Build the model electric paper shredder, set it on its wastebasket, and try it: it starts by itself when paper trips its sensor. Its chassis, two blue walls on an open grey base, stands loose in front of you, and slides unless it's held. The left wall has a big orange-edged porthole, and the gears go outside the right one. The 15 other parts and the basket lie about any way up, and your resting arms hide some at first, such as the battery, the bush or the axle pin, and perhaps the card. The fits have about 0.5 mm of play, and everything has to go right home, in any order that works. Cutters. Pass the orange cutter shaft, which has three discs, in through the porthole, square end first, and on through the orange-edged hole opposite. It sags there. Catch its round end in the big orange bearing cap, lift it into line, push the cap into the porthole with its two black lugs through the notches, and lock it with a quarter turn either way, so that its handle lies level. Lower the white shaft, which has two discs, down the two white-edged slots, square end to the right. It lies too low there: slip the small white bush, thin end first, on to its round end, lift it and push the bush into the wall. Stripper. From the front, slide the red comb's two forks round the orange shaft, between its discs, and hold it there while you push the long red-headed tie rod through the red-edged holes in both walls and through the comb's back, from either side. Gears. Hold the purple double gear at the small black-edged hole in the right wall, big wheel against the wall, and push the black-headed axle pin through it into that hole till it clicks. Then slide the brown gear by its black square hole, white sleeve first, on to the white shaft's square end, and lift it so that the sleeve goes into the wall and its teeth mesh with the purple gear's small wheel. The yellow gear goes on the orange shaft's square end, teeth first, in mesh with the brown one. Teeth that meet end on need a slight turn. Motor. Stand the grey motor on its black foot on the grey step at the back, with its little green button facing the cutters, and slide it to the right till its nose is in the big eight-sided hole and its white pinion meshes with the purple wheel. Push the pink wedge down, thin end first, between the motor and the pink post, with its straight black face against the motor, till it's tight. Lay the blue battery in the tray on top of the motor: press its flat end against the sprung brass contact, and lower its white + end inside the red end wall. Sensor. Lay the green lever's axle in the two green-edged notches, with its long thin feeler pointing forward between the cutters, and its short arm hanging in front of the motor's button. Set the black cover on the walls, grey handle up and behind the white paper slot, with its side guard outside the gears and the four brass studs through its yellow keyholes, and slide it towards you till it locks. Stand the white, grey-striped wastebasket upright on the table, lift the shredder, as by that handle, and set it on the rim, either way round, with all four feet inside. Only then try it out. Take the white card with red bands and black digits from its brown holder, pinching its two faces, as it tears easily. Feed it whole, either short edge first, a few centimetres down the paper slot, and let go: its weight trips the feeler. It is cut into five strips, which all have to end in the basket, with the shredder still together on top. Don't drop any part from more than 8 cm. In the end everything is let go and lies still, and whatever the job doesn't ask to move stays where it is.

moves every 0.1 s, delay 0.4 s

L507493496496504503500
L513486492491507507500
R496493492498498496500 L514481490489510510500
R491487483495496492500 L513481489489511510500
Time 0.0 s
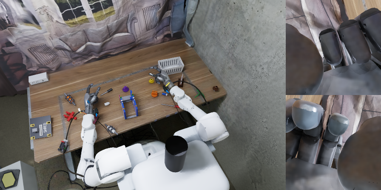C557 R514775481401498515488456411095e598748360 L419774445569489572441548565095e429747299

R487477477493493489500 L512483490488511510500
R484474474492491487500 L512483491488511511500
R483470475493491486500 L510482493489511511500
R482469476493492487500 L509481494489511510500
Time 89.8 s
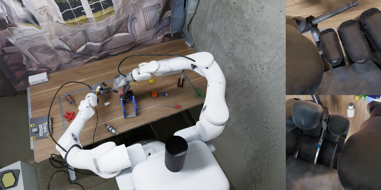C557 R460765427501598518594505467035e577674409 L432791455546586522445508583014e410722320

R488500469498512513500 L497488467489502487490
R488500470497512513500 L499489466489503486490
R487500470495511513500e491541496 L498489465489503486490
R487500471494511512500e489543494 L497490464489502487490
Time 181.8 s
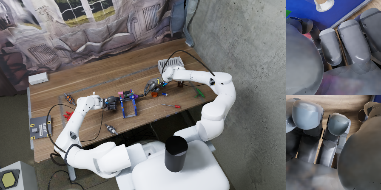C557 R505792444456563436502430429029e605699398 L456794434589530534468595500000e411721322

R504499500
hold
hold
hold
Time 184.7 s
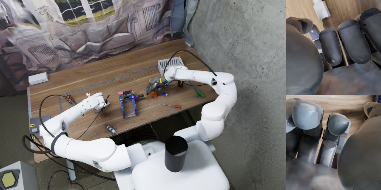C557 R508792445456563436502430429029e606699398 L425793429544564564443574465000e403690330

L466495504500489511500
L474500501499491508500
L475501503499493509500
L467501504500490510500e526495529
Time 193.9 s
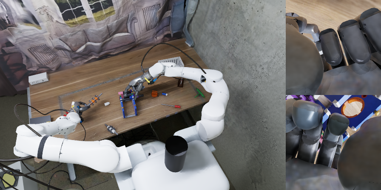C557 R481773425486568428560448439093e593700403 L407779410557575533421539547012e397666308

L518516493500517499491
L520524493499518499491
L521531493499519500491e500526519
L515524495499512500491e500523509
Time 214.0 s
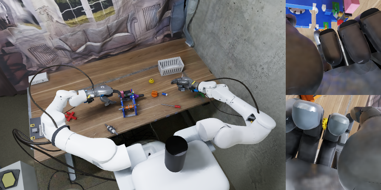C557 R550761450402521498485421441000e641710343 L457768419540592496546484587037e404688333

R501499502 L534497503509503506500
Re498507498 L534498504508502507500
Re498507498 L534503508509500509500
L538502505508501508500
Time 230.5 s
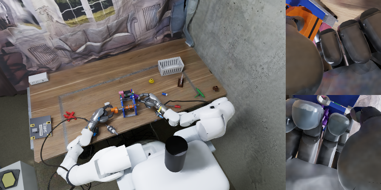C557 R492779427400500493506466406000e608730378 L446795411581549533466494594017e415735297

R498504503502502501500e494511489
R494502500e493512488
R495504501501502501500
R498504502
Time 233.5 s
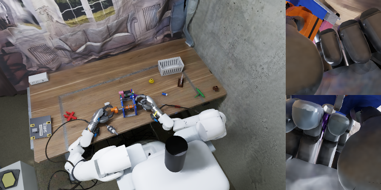C557 R486784426400492496505476403000e596744370 L446796412584542535465493593017e420740303

L505498502
L504496501501500501490
L502496501500500503490
L501495501500500503490
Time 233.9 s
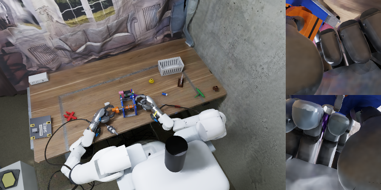C557 R486784426400492496505476403000e596744370 L448796412583543535464495593017e418738299

L501494501500500503490
L502494501500500503490
L503492501500500503490
L505494501
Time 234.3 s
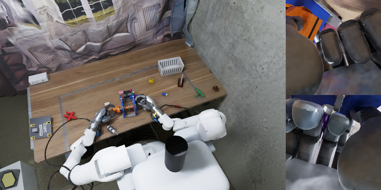C557 R486784426400492496505476403000e596744370 L450795412582546534464494593017e417737298

L507496502
L505498501
L502497501
L500498501
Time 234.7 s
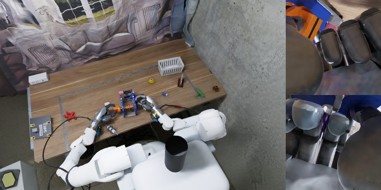C557 R486784426400492496505476403000e596744370 L451794412580549534465494593017e415735295

L499498501
L499498501
L500498501
L500498501
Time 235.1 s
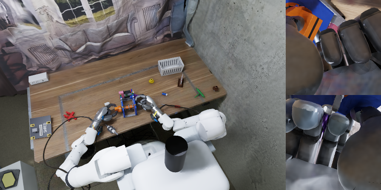C557 R486784426400492496505476403000e596744370 L452794412580549534465493593017e415735295

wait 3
L501500501
L503501501
L504500502
L506500502
L507499501
L509499501
L500500500500500500490
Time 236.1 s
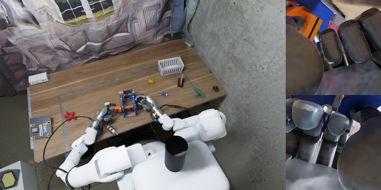C557 R486784426400492496505476403000e596744370 L452794413580549534464493593017e415735295

R499500498 L500500500
R499500498
R499500498
R499500498
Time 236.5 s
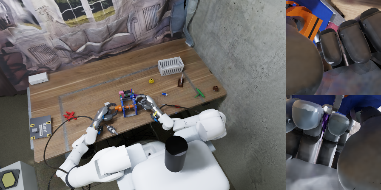C557 R486784427400492497505476403000e596744370 L452794414580550535463493593017e415735294

R499500498 L500500499
L499499498499499500490
L498499497
L497499496498499500490
L498500498
hold
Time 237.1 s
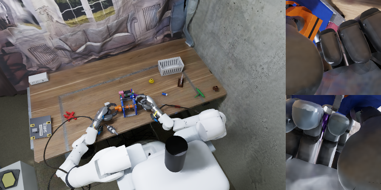C557 R486784426400492497505476403000e596744370 L452794413579550535463493593017e414734294

L501500499
L502500500
L502500500
L503500500
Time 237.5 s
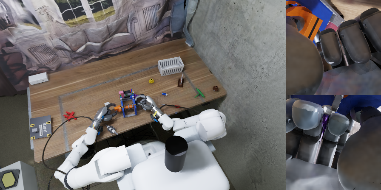C557 R486784426400492496506476403000e596744370 L452793413579550535462495593017e413733293

L504500500
L505499500
L506499500
L507499500
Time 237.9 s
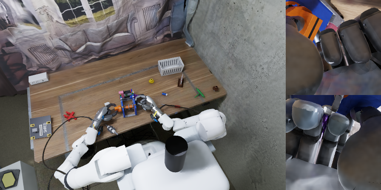C557 R486784426400492496506476403000e596744370 L452794413579550535462495592017e413733292

L500500500
L500500500500500500490
hold
hold
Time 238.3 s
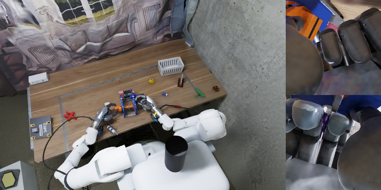C557 R486784426400492497505476403000e596744370 L452794413579551535462495592017e413733292

hold
hold
L501500499499500500490
L500500499497500499490
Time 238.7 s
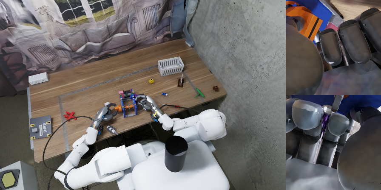C557 R486784426400492497505476403000e596744370 L452794413579551535462495592017e413733292

L500501499
L501502500
L502501501
L502500503
L503498501501500501490
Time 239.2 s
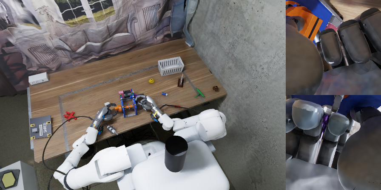C557 R486784426400492497505476403000e596744370 L452794413579551534461498592017e413733292

L503497500503500501490
L503499498504501500490
L503501497503501500490
L502503500502500500490
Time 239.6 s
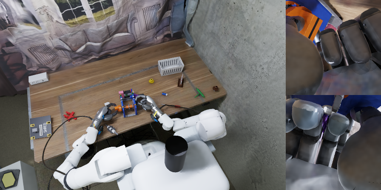C557 R486784426400492497505476403000e596744370 L452794414578551535461497592017e413733292

R501500502 L499503502
R501500502 L499502502
R501500502 L498499503
L499500502498500500490
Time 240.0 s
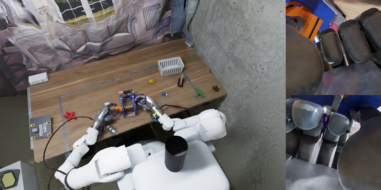C557 R486784426400492496506477403000e596744370 L453793413578550536462492592017e414734293

L499500500497500499490
hold
hold
hold
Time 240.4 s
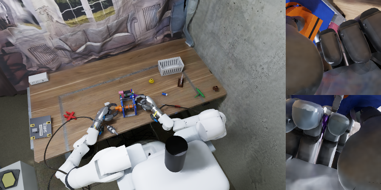C557 R486784426400492496506476403000e596744370 L453794413579550536462493592016e414734293

hold
L501501499
L503500499
L505500500
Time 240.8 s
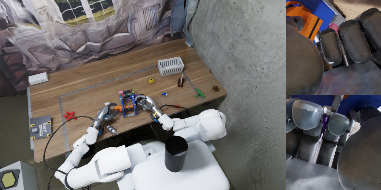C557 R486784426400492496506476403000e596744370 L453793413579550535462495592016e414734293

L505499500
L506499501
L507499500
L508499500
L510499500
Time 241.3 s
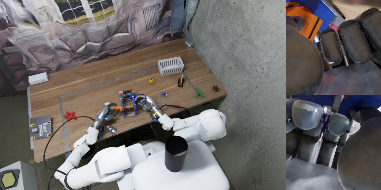C557 R486784426400492497505476403000e596744370 L454794413579551536461495592016e414734292

R499500498 L510499500
R498500497 L500500500500500500490
R498500497 L500500500
R498500497
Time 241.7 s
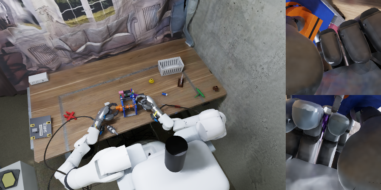C557 R487784427400492497505476403000e596744370 L454794414578551536461495592016e414734292

R498500497
R498500497 L500500499
R498500497 L499500497500499500490
R498500497 L498499496
R499500498 L498499496500498500490
L499499498
hold
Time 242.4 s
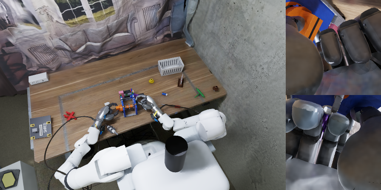C557 R486784427400492497505476403000e596744370 L454794414578551536460495592016e414733292

L501499500
L502499501
L503499501
L504499501
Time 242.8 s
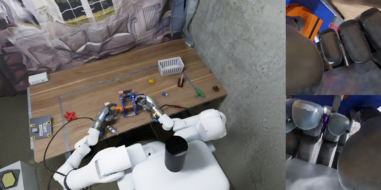C557 R486784426400492496505476403000e595744370 L454794413577551538459495591016e413733290

L505499501
L506499501
L507499500
L508499500
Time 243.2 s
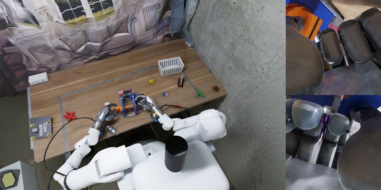C557 R486784426400492496505476403000e595744370 L454794413577551538458495591016e413733290

L509499501
L510499501
L500500500500500500490
L500500500
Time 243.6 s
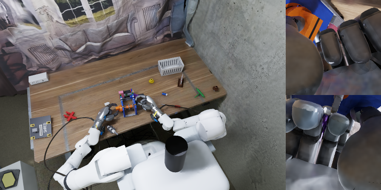C557 R486784426400492497505476403000e596744370 L454794413577551538458495591016e413733290

R499500499
hold
hold
L500499500
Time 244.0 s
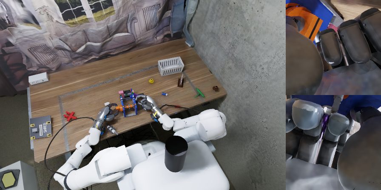C557 R486784427400492497505476403000e596744370 L454794413577552538458495591016e413733290

L499498499499500501490
L498497499
L497497498
L497498499
L498499499
L500499500
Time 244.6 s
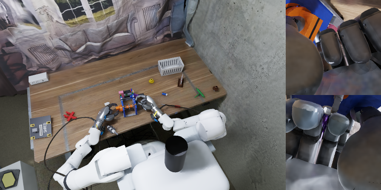C557 R486784426400492497505476403000e596744370 L454793413576552538458496591016e413733290

L501499500
L502499501
L502499501
L502499501
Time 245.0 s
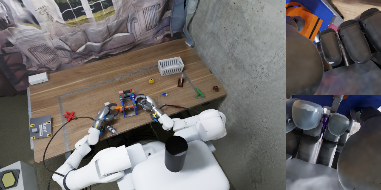C557 R486784426400492496506476403000e596744370 L454793413576553538458496591016e413732289

L503499501
L504499501
L505498501
L506499501
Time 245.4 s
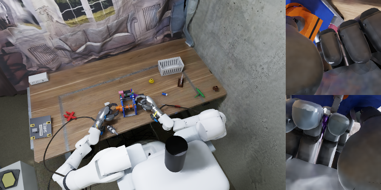C557 R486784426400492496506476403000e596744370 L454793413576553538458496591016e413732289

L507499501
L508499501
R499500498 L509499501
R498500497 L500500500
